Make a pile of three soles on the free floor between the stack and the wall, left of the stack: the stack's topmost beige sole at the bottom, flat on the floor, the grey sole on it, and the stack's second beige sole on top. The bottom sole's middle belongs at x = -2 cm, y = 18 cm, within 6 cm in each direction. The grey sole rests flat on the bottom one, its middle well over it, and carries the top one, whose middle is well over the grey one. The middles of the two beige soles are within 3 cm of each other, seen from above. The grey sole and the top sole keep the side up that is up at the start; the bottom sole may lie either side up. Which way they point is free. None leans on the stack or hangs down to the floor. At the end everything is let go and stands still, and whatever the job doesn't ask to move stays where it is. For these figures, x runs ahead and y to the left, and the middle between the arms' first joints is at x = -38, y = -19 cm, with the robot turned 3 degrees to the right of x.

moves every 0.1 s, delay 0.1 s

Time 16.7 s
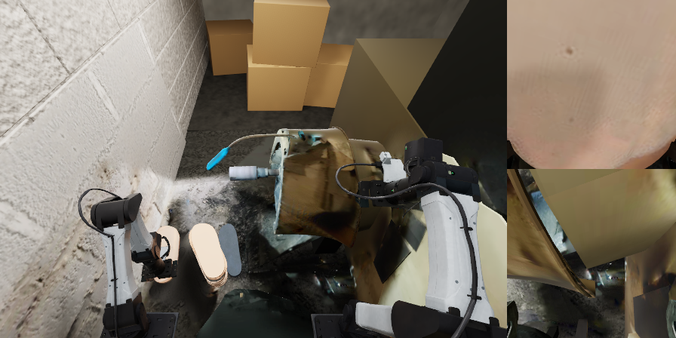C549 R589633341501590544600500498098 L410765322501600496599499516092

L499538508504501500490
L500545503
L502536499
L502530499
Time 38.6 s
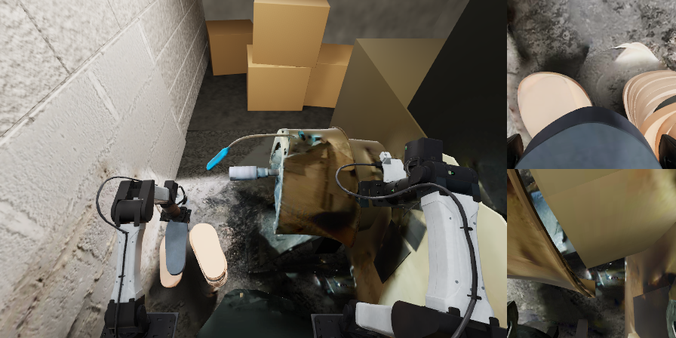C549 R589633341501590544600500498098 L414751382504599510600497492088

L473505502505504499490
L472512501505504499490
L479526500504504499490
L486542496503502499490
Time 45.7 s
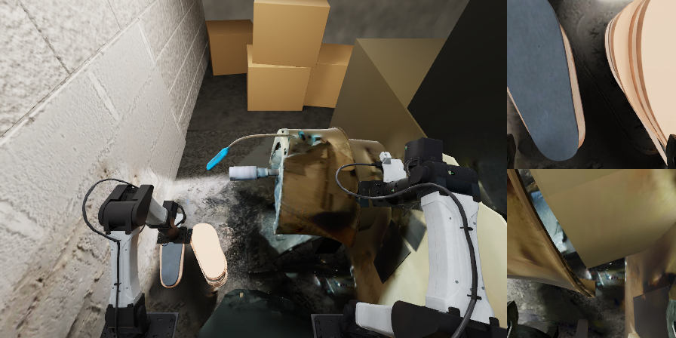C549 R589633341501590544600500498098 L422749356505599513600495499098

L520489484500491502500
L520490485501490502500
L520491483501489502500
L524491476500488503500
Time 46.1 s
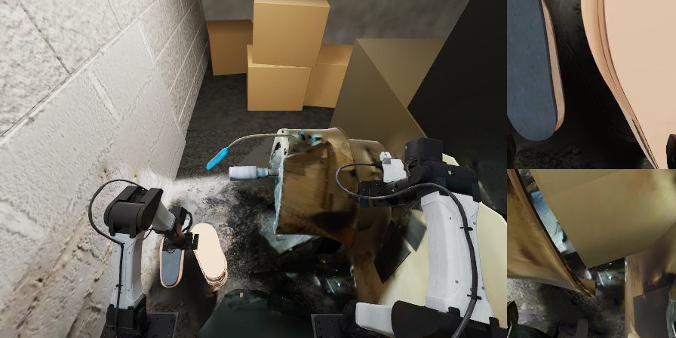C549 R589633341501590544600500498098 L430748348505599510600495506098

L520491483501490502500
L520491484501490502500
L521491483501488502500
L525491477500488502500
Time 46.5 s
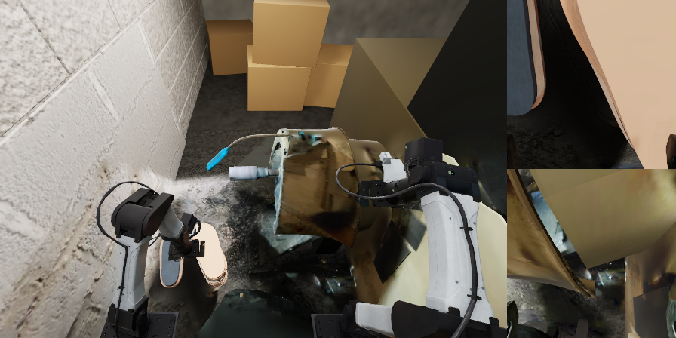C549 R589633341501590544600500498098 L438748339504600508599496512098

L520492482500490502500
L519492481500489502500
L520493480500488502500
L525493474499487502500
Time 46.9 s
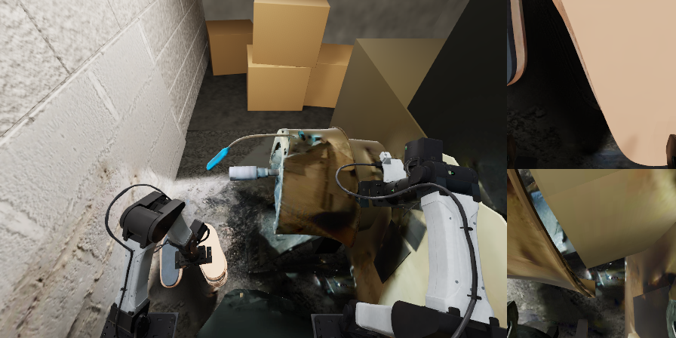C549 R589633341501590544600500498098 L446747331503600505598496519098

L520493480500490502500
L519493480500488502500
L520494477499487502500
L525494473498487502500
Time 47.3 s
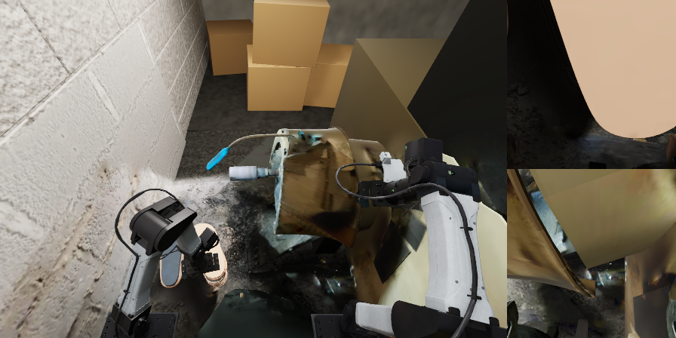C549 R589633341501590544600500498098 L454747323502600503597497525098

L519494477499490502500
L514502485499490502500
L511509491498490502500
L512514494498492502500
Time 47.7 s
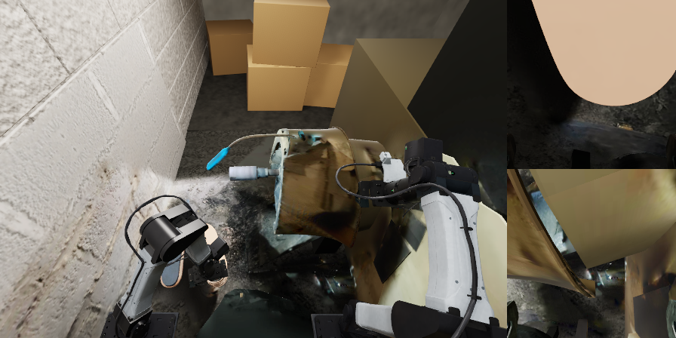C549 R589633341501590544600500498098 L462748317502600502595497531098

L512515493498494502500
L507513495499495502500
L503510498499496502500
L501509500500497502500
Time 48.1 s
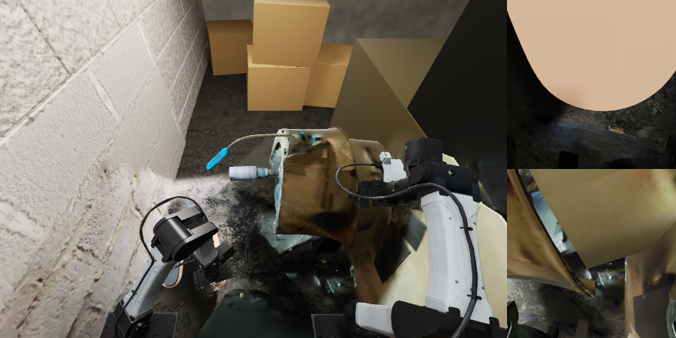C549 R589633341501590544600500498098 L466753316502600501594498535098

L500508501
L500508500
L499508500
L499507500
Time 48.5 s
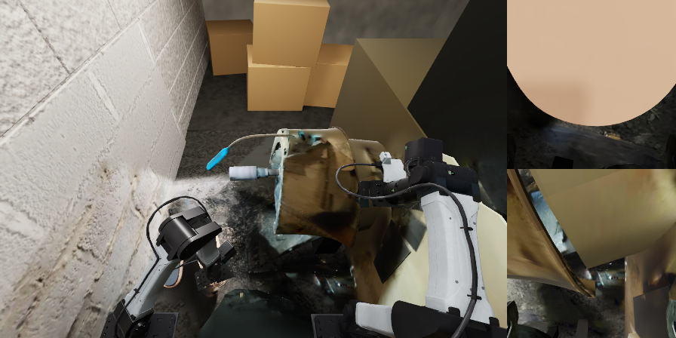C549 R589633341501590544600500498098 L467756317502600501593498537098

L498505499
L497502498
L496501496
L496500496
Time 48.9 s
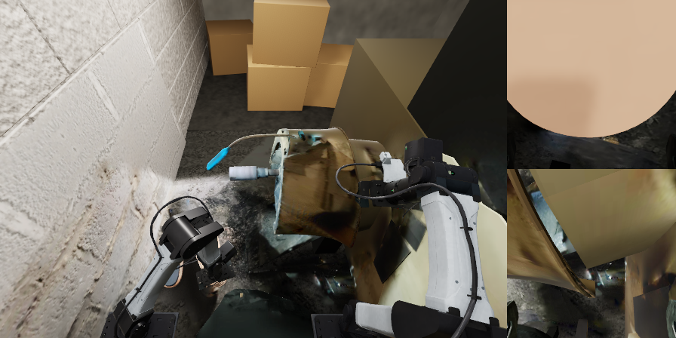C549 R589633341501590544600500498098 L468757318502600502593497537098

L496500496
L495500496
L495500496
L496500496
L496500496
L495500496
L496500496
L496500496
L495500496
L495500496
L495500496
L495500496
L495500496
L496500496
L496500496
L496500497
L495500498
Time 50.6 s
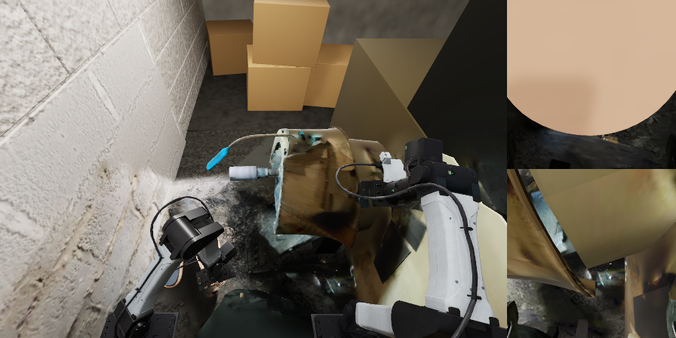C549 R589633341501590544600500498098 L468757318502600501593498537098

L496500498
L496500498
L496500499
L496500499
L496500505
L497500510
L496501515
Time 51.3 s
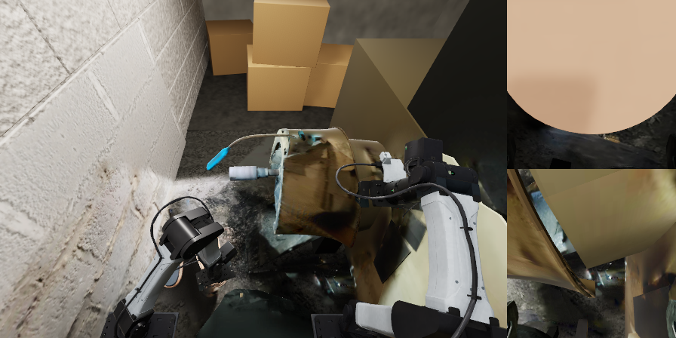C549 R589633341501590544600500498098 L468757318502600501593498537098

L493501517
L490501512
L489501509
L490501508
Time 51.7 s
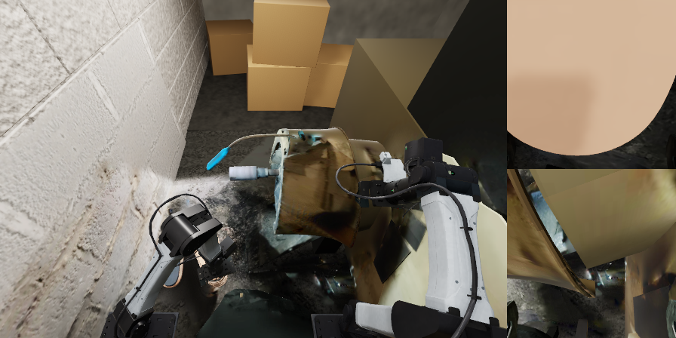C549 R589633341501590544600500498098 L469757322502600502592497539098

L491501509
L492500507
L492500507
L491500507
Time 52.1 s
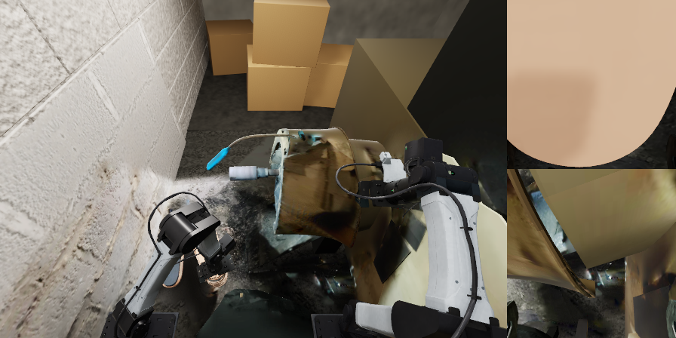C549 R589633341501590544600500498098 L468757324502600501592498538098

L491501510
L491501509
L493501506
L494500502
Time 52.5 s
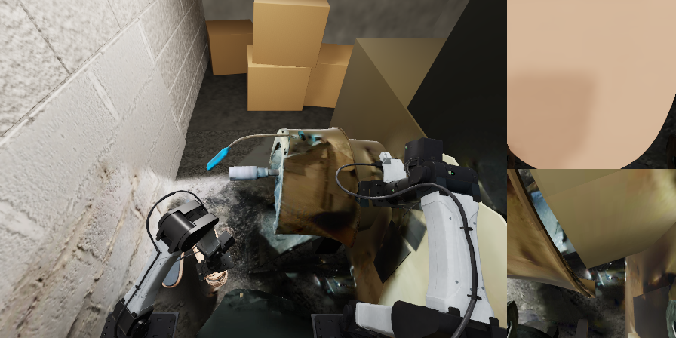C549 R589633341501590544600500498098 L467757327502600501592498538098

L495500502
L495501502
L495501502
L495501502
L495500502
L495500502
L495500502
L495500502
L495500502
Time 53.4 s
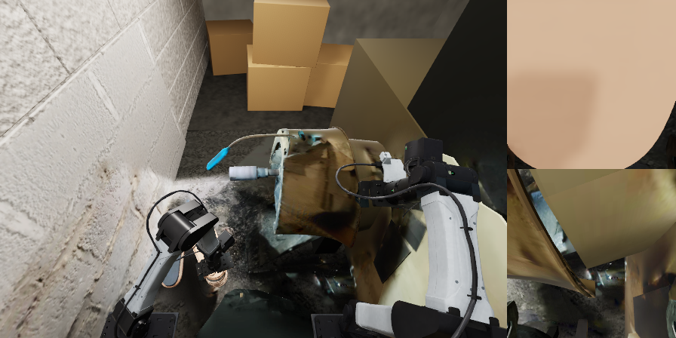C549 R589633341501590544600500498098 L466757327501600501593498538098

L496500502
L497500501
hold
hold
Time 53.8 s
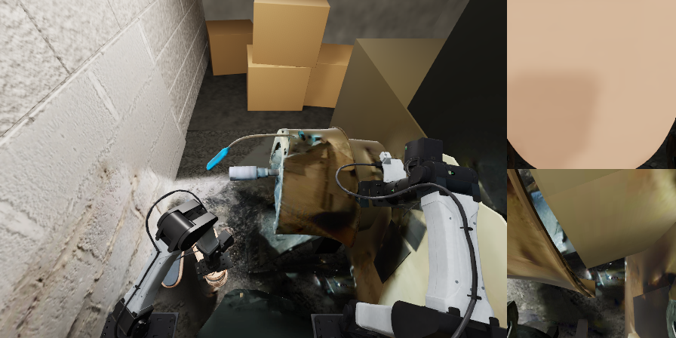C549 R589633341501590544600500498098 L465757327500600501593499537098

hold
L499500501500499500460
L499500501500499500460
L499500500500499500460
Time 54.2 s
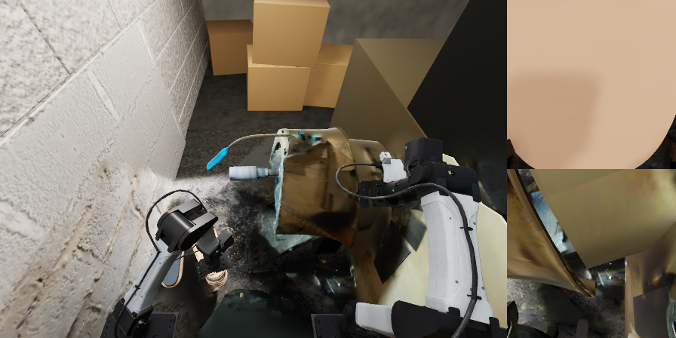C549 R589633341501590544600500498098 L465757327500600501593499537093

L500500500500500500460
L500500500500500500460
L500493500
L500485500
L500475500
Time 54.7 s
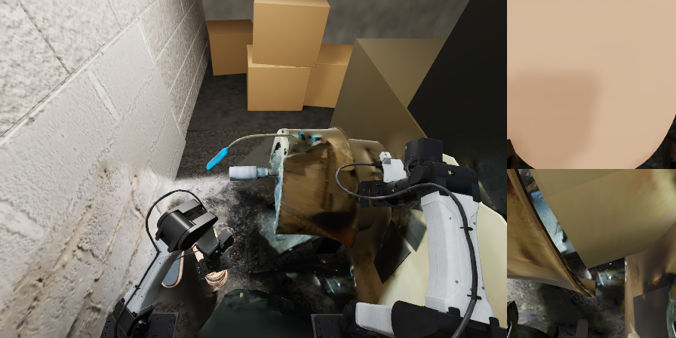C549 R589633341501590544600500498098 L465757327500600501593500537093

L500465501
L503470504
L504480505
L502491502
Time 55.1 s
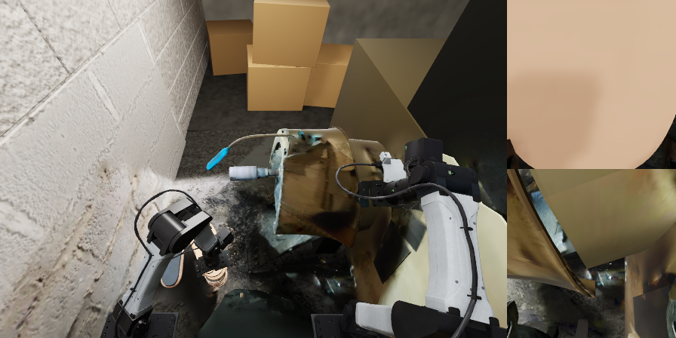C549 R589633341501590544600500498098 L465750327500600500593500537093

L500494500
L501494502
L502494503
L502494503
